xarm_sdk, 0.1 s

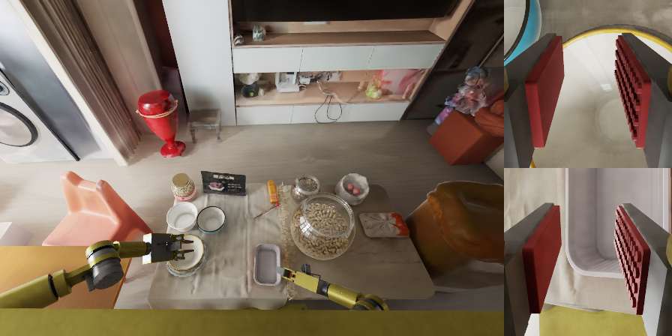R 316 -122 129, 45 56 -69, -5 -76 -65, 27. L 403 251 150, 36 -45 -82, -93 -16 -32, 26. Base. Camera 60 1 1022, 66 0 -75, 0 -100 0
right.set_servo_cartesian([315.9, -121.8, 129.3, -137.1, -18.6, -20.0])
right.set_gripper_position(281)
left.set_servo_cartesian([403.0, 251.1, 150.0, -158.4, -28.3, -91.0])
left.set_gripper_position(263)
base.move(0.0, 0.0, 0.0)

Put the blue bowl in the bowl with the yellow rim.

right.set_servo_cartesian([315.9, -121.8, 129.3, -137.1, -18.6, -19.9])
left.set_servo_cartesian([441.5, 247.2, 130.1, -159.4, -28.2, -88.2])
left.set_gripper_position(283)
